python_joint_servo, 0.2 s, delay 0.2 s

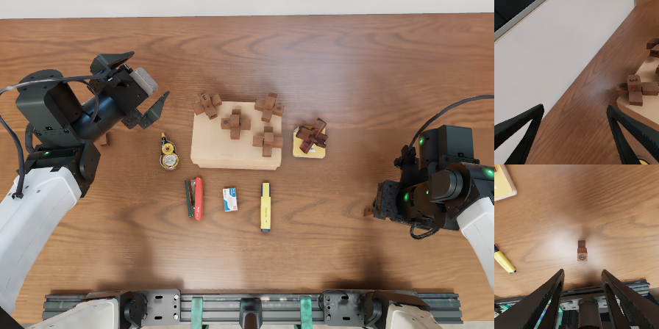R joints -7 78 51 -65 0 6, 200 -279 109, -1 1 -100, -25 -97 0, 52. L joints 3 91 50 16 35 48, 444 199 213, 80 -49 -34, -60 -61 -53, 90. Camera 145 4 705, 25 1 -97, 0 -100 -1
right.servo_j([-0.124, 1.355, 0.892, -1.132, -0.004, 0.110])
right.gripper.move(0.052)
left.servo_j([0.058, 1.583, 0.871, 0.280, 0.607, 0.835])
left.gripper.move(0.090)

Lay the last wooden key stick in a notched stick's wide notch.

left.servo_j([0.075, 1.626, 0.936, 0.213, 0.553, 0.729])
